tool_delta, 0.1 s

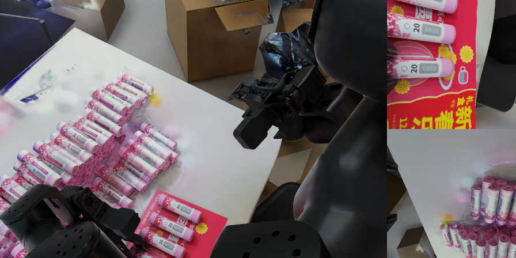R 109 745 532, -44 78 44, -66 -61 44, 48. L -132 930 235, 53 79 -31, -44 -5 -90, 27. Camera 954, 0 85 53, 100 0 0

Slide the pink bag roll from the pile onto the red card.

R500500500500500500501 L507500483501500500504
